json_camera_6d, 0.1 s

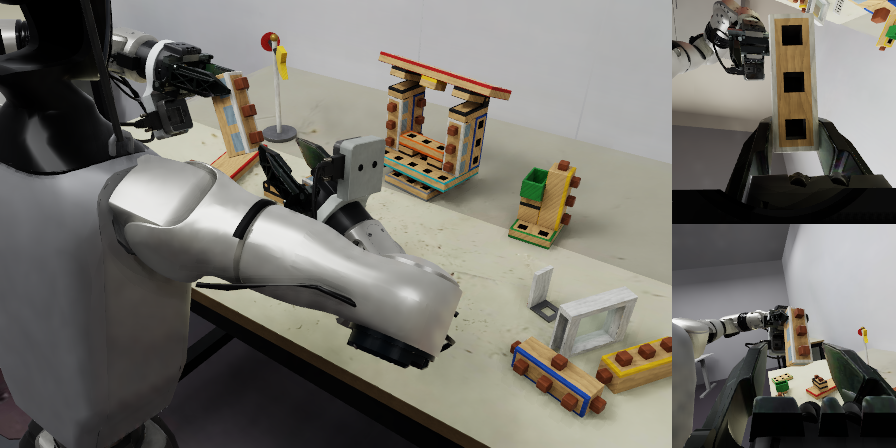R -54 -81 666, -58 -73 37, 71 -23 67, 49. L -124 -160 726, 87 35 -34, 45 -29 84, 32. Camera 541, 0 -83 -55
{"right": {"position": [-0.054, -0.081, 0.666], "rotation": [0.403, -0.648, -0.647, 0.707, -0.228, 0.669], "gripper": 0.049}, "left": {"position": [-0.124, -0.160, 0.726], "rotation": [-0.199, 0.890, 0.411, 0.451, -0.289, 0.845], "gripper": 0.032}}

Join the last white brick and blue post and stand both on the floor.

{"right": {"position": [-0.055, -0.080, 0.667], "rotation": [0.405, -0.652, -0.641, 0.704, -0.226, 0.674], "gripper": 0.050}, "left": {"position": [-0.098, -0.155, 0.688], "rotation": [-0.222, 0.837, 0.500, 0.625, -0.272, 0.732], "gripper": 0.000}}
